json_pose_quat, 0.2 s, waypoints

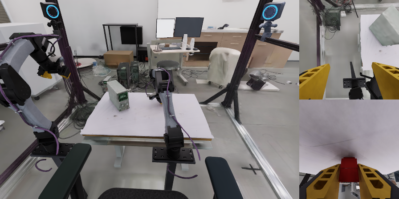R 444 -282 25, -12 -40 -91, 97 -24 -2, 32. L 273 350 294, 44 -2 -90, 0 -100 3, 93. Camera -435 -211 612, 84 4 -54, 5 -100 0
{"right": {"position": [0.444, -0.282, 0.025], "rotation": [0.127, 0.769, 0.601, -0.175], "gripper": 0.032}, "left": {"position": [0.273, 0.350, 0.294], "rotation": [0.013, 0.974, 0.003, 0.227], "gripper": 0.093}}

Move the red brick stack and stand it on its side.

{"right": {"position": [0.445, -0.282, 0.025], "rotation": [0.130, 0.762, 0.612, -0.169], "gripper": 0.000}}
